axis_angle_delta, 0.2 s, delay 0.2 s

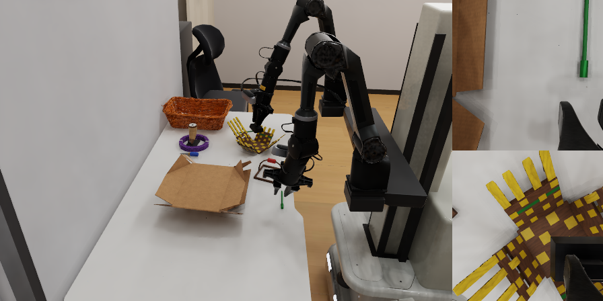R 297 -193 122, 24 12 -96, 48 -88 1, 22. L 208 239 89, 20 -35 -92, -98 -4 -20, 25. Camera 276 1183 758, 9 -87 -49, -99 -11 0

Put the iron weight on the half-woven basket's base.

right position: -0.2 0.1 -6.8; rotation: 0.68 0.72 0.15 1.4; gripper: 0.0
left position: 0.0 0.0 0.0; rotation: 0.20 0.29 -0.94 0.1; gripper: 2.5
